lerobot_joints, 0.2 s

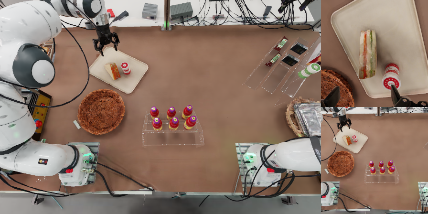R joints -10 38 -5 -78 -1 95 -56, 606 -160 183, -35 2 -94, 62 -74 -25, 88. Camera 2 -492 932, 32 2 -95, 1 -100 -2
{"j1.pos": -9.6, "j2.pos": 37.9, "j3.pos": -5.1, "j4.pos": -77.8, "j5.pos": -1.1, "j6.pos": 94.9, "j7.pos": -56.3, "grip.pos": 100}

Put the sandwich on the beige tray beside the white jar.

{"done": true}
